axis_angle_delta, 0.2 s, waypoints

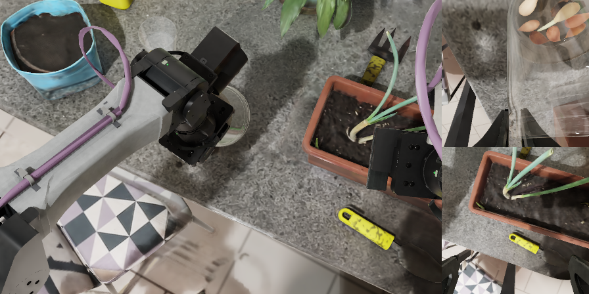R 277 -272 301, 44 1 -90, 0 -100 -1, 90. L 330 -10 131, 7 -17 -98, 85 -50 15, 9. Camera 78 -56 854, 32 3 -95, 10 -99 0

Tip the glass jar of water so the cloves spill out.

right gripper: 9.0
left position: 1.2 0.8 -0.3; rotation: 0.69 -0.69 -0.20 18.7; gripper: 0.0
